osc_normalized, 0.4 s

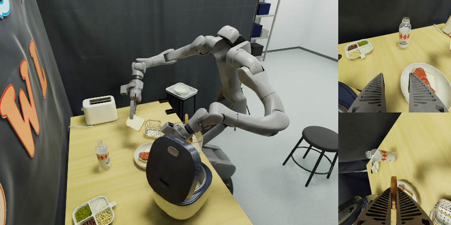R 582 -40 204, 33 68 -66, -28 -60 -75, 9. L 534 260 157, 68 -24 -70, -34 -94 0, 67. Camera 722 1017 953, -28 -78 -56, -94 34 0

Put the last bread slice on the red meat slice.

[-0.079, 0.239, -0.134, 0.157, 0.118, 0.015, 0.86, 0.000, 0.000, 0.000, 0.000, 0.000, 0.000, -0.12]
